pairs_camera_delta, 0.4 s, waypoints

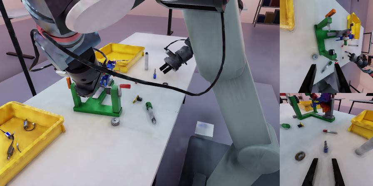R 137 -135 1124, -80 60 -1, -38 -50 78, 30. L -162 -27 657, -2 33 95, 30 -90 32, 43. Camera 538, -1 -84 -54

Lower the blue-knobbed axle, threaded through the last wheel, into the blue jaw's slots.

R: position x=-40 y=+30 z=+1 rotation rx=-0.7 ry=-9.0 rz=-5.6 grip=+1 | L: position x=+0 y=+0 z=+0 grip=+1
